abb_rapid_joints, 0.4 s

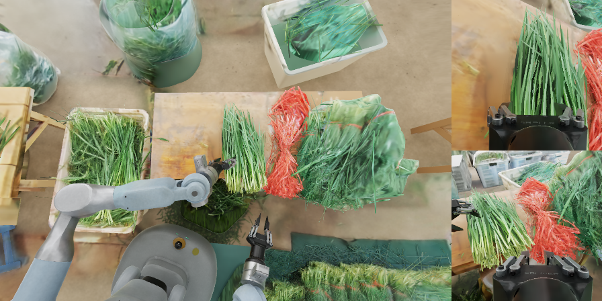R joints -78 23 38 134 91 -33 47, 472 -321 658, 79 0 -61, -1 -100 0, 26. L joints -17 -80 57 -72 -143 -9 -61, 653 -105 567, 54 -20 -82, 35 -83 43, 77. Camera 544 -134 1495, 15 5 -99, 35 -94 0
T_ROB_R: MoveAbsJ [-78.2,22.5,37.7,133.6,91.1,-33.0,46.8], vmax, fine, tool0;
T_ROB_R: g_MoveTo 26.3;
T_ROB_L: MoveAbsJ [-17.2,-80.0,57.3,-72.5,-143.2,-9.1,-60.9], vmax, fine, tool0;
T_ROB_L: g_MoveTo 76.8;

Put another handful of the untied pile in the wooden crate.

T_ROB_R: g_MoveTo 26.2;
T_ROB_L: MoveAbsJ [-16.6,-81.2,57.8,-69.8,-142.9,-8.0,-59.5], vmax, fine, tool0;
T_ROB_L: g_MoveTo 77.8;
